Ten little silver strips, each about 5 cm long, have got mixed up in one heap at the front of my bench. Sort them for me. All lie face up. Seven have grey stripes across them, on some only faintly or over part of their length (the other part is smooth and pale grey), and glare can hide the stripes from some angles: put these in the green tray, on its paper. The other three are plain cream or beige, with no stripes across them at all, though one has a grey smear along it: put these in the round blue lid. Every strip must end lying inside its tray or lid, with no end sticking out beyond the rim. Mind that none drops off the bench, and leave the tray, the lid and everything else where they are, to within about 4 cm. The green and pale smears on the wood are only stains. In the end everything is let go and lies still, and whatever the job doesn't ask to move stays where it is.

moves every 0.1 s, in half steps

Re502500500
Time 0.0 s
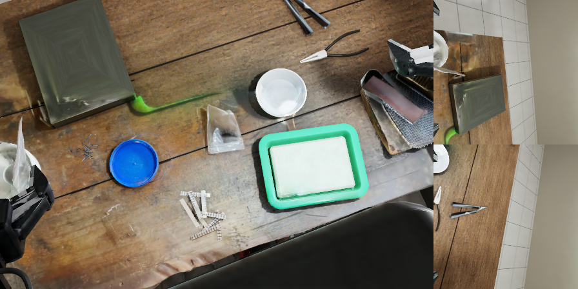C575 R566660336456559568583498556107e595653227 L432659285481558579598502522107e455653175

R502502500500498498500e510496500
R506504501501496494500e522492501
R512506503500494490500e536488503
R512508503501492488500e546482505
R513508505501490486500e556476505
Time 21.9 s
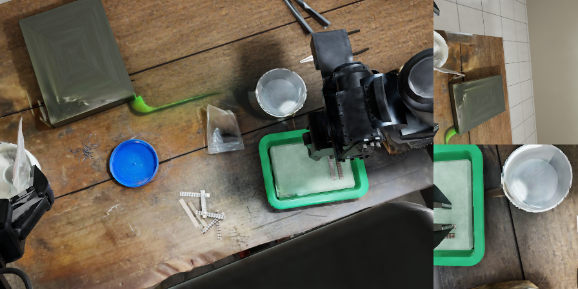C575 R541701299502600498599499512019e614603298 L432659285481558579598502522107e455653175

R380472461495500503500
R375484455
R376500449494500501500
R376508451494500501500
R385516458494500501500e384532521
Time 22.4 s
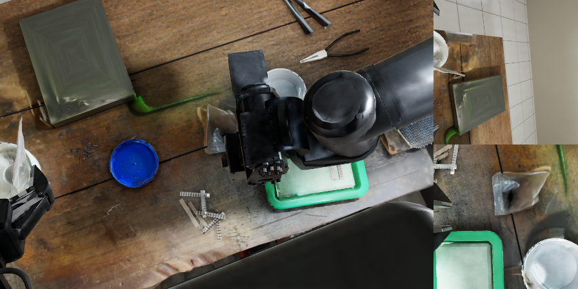C575 R512699289501600494599500510021e591612306 L432659285481558579598502522107e455653175

R395522458494500501500e390526512
R421528471
R438530475496500499500
R465528481
R480522491
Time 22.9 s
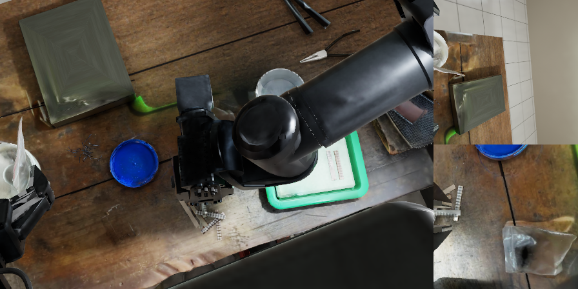C575 R496706283502600491600499510021e573617306 L432659285481558579598502522107e455653175

R491512496
R497504495
hold
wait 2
R499504496
R499508494
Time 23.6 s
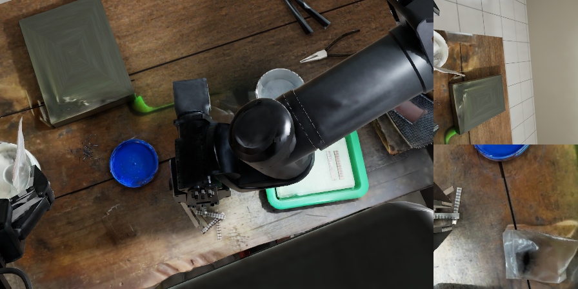C575 R496708282501600490600500510021e572618306 L432659285481558579598502522107e455653175

R501510496
R500510498
R500510498
R500510500
R500510502
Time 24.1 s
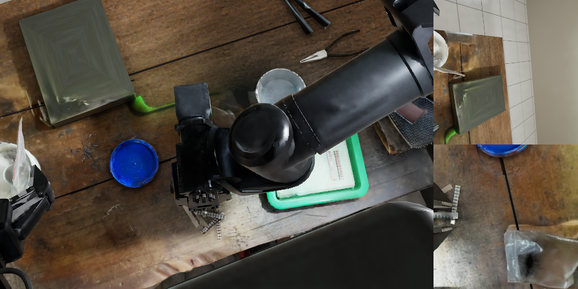C575 R496710282501600490600499510021e572619305 L432659285481558579598502522107e455653175

R500510500
R500510498
R500510500
R500510500
R500510500
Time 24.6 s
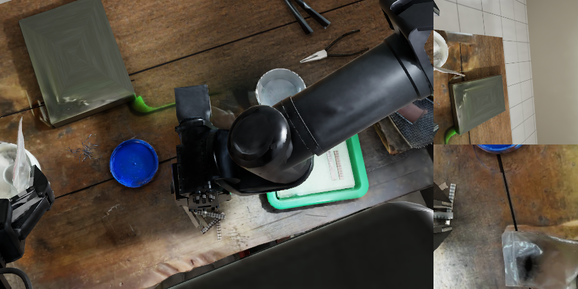C575 R496712282501600490600500510021e571620305 L432659285481558579598502522107e455653175

R500500500
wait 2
R502498500
R502496500
R501496502
R501496504
R501498502500500500479
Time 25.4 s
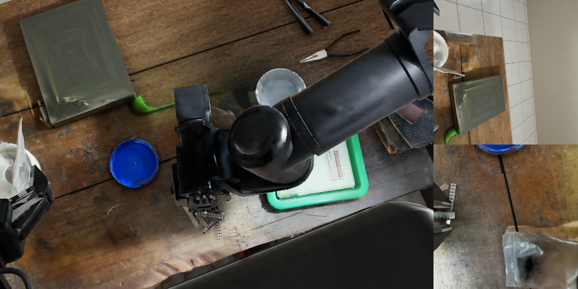C575 R496712282501600490599500510017e571620305 L432659285481558579598502522107e455653175

R501498502500500500479
R500498502500500500488
R500498502500500500495
R500498500500500500495
R500498500500500500495
R500488500
R500478502
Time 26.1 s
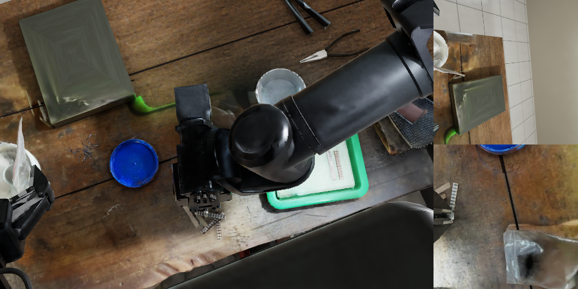C575 R496710281502599490599499510005e572619305 L432659285481558579598502522107e455653175

R498464501
R498456501
R497470503
R497490503
hold
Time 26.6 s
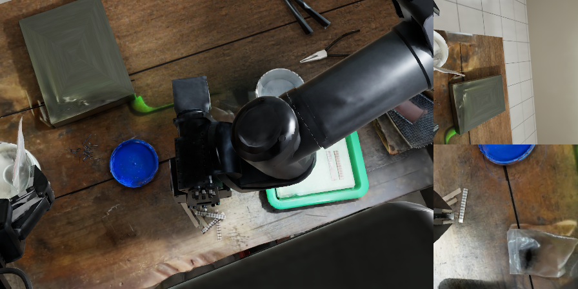C575 R496704282501600490599500510005e574617306 L432659285481558579598502522107e455653175

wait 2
R517486506
R536472511
R576470527
R607476536500498500495
R627490545e614442495
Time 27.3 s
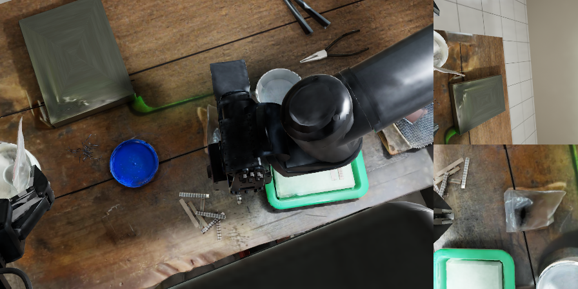C575 R512699286501599490599500511005e589611307 L432659285481558579598502522107e455653175

R631498546502498500495e615442485
R629506546
R622514542
R597522532
R578528527500500498495
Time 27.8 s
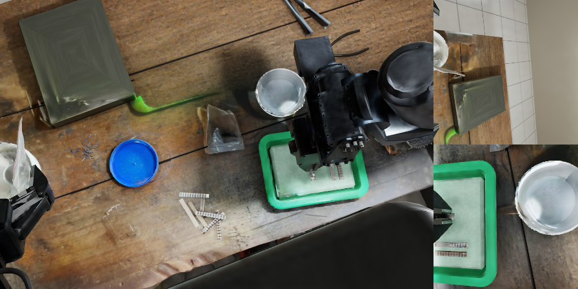C575 R539702295501600490599500513005e611601301 L432659285481558579598502522107e455653175

R546530515
R525528508
R510516500500500500514
R505508497498498500511
R500504498500498500509
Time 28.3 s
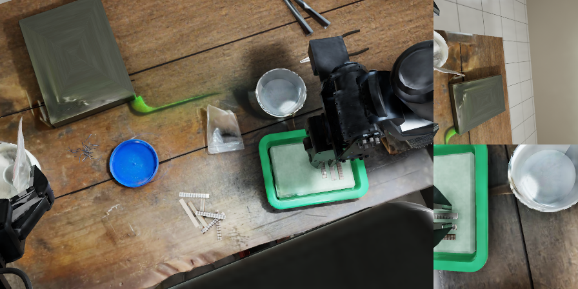C575 R544706297501600490599500513015e613601300 L432659285481558579598502522107e455653175

hold
hold
hold
hold
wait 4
R491480496500480500500
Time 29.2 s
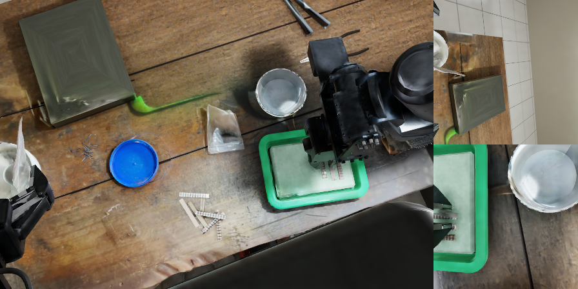C575 R544706296502600490599500516016e611601301 L432659285481558579598502522107e455653175

R480460489500462500500
R436454476500440500500
R402462462502426500500
R378480452501420502500
R374498449501420502500
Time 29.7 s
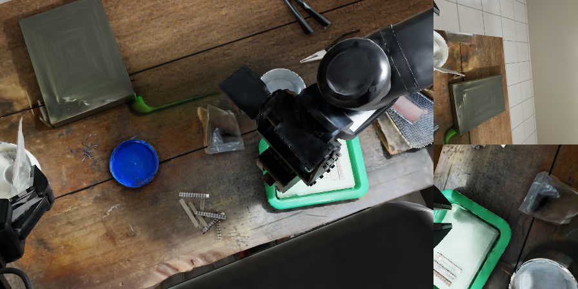C575 R526699286507599492574500567016e590601309 L432659285481558579598502522107e455653175

R378514450502420500500
R386522452502422500500
R410530464502432500500
R433534471500440500500
R463534483500460498500
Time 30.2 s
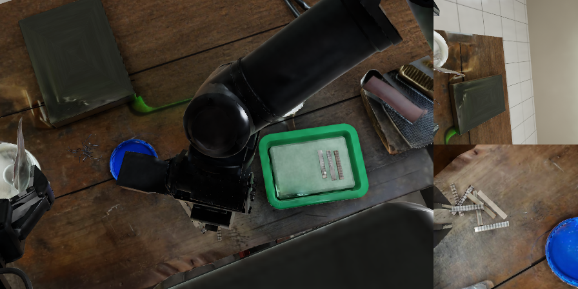C575 R504705277509600498523500597016e555604310 L432659285481558579598502522107e455653175

R480528491500478498500
R496516499500492498500e492522490
R500504500e505516495
hold
hold
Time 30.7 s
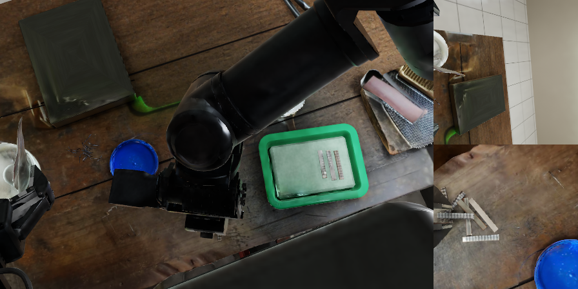C575 R502708275510599498516500599016e551607308 L432659285481558579598502522107e455653175

R501500504
R501500504
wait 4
R500504500
R502508500500502500500
R502510499500504500500
R503510497e515524496
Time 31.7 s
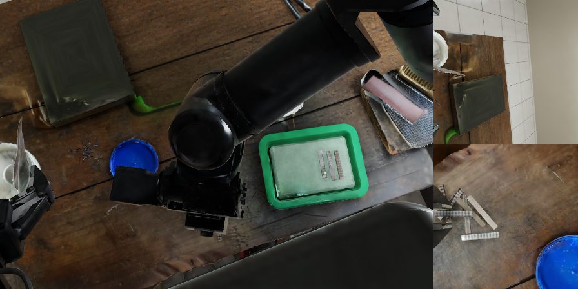C575 R502709276510599499518499598016e551608307 L432659285481558579598502522107e455653175

R502510499e516528494
R499510494
R499510496
R500510498
R500510498
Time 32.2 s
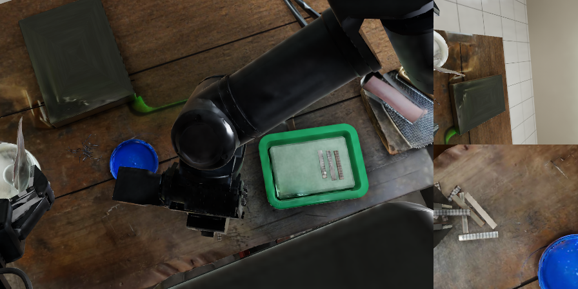C575 R503712276510599499518500598016e553612306 L432659285481558579598502522107e455653175

R499510498e508520494
R500500500
R500500500
R500498500
hold
hold
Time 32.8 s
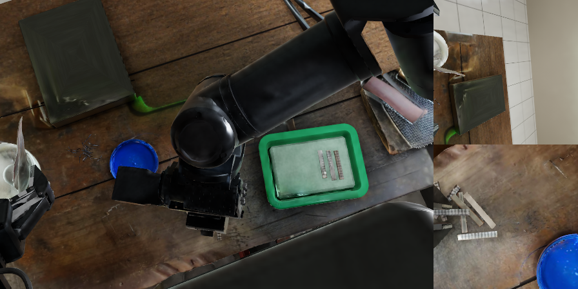C575 R502712276510599499518500598016e554614306 L432659285481558579598502522107e455653175

R500500500500498500484
R500500500500498500484
R500500500500498500492
hold
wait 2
R500490500
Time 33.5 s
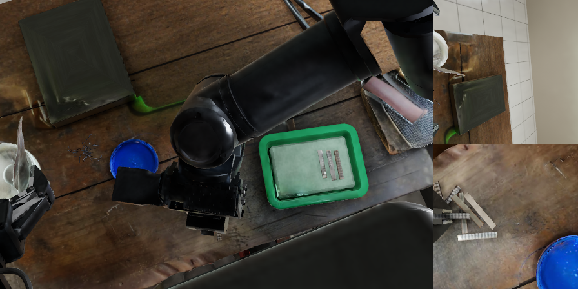C575 R502711276510599499517500598005e554613306 L432659285481558579598502522107e455653175

R500478500
R500462500
R500454502
R497470503e511494505
R497488503e508504500
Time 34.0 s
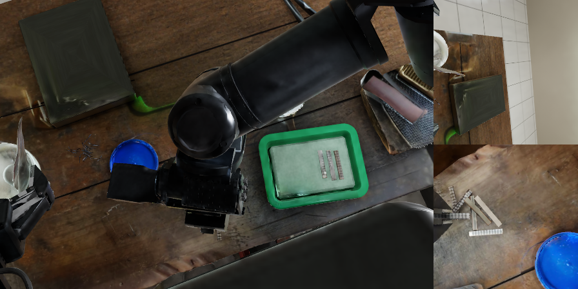C575 R502704277510599499517499599005e556610308 L432659285481558579598502522107e455653175

hold
hold
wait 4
R516486504500520500496
R529474509500540500496
R562474523500560500496
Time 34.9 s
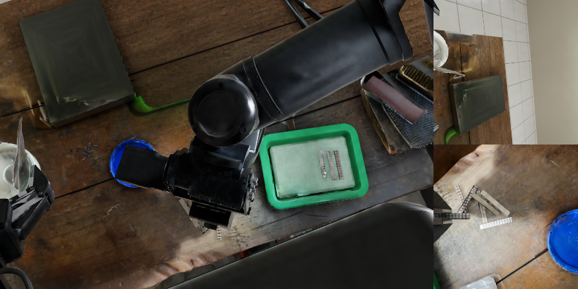C575 R506701278510599497536499593005e565611308 L432659285481558579598502522107e455653175

R589478532500572500496
R612490539500576500496
R618498539500576502496
R611508535498578500496
R600516530498578500496e627480451
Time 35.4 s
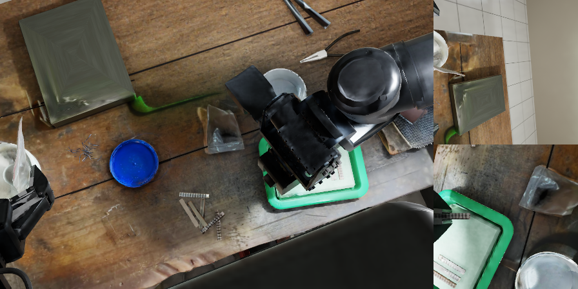C575 R531700288505600492587499550005e601609303 L432659285481558579598502522107e455653175

R577524521498568501496e591484456
R563530513498558500496
R536528503498538500496
R519526496498522500495
R505514497500508500514
